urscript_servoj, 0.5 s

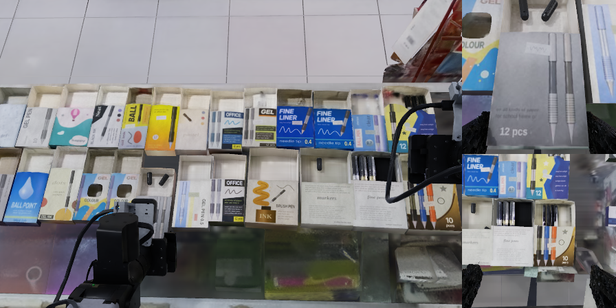R joints -6 77 72 -59 -2 -5, 316 -258 206, 44 -1 -90, -2 -100 0, 94. L joints -1 63 10 4 -1 0, 251 225 20, 65 -1 -76, -2 -100 0, 79. Camera -16 19 846, 47 6 -88, 3 -100 -5
servoj([-0.1112, 1.3425, 1.2543, -1.0254, -0.0361, -0.0875]) # right
rq_move(1) # right
servoj([-0.0201, 1.0953, 0.1666, 0.0625, -0.0118, -0.0040]) # left
rq_move(40) # left

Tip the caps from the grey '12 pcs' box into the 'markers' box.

servoj([-0.0233, 1.0916, 0.1356, 0.1121, -0.0166, -0.0039]) # left
rq_move(104) # left
